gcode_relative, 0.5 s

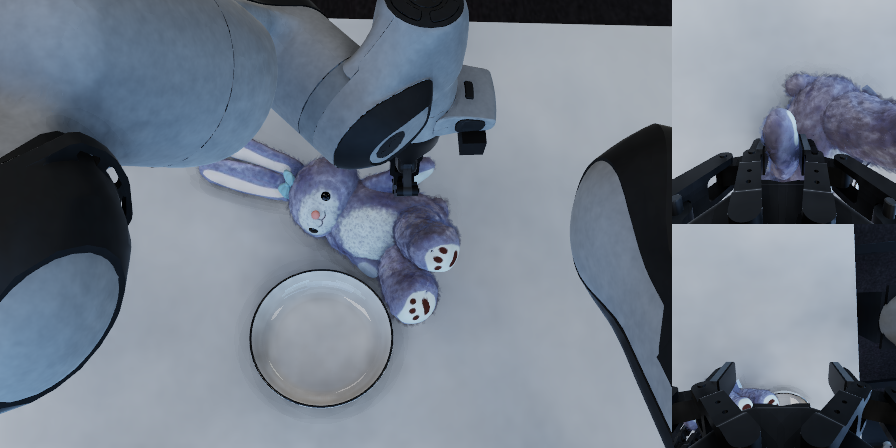R 332 -252 306, -2 0 -100, -100 3 2, 85. L 533 -38 119, 8 -1 -100, -98 -16 -8, 27. Camera 67 -24 880, 45 7 -89, 15 -99 0

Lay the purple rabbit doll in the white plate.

T2 G91 G1 X-68.1 Y10.3 Z57.1 A1.3 B-3.5 C-23.1 S0.4
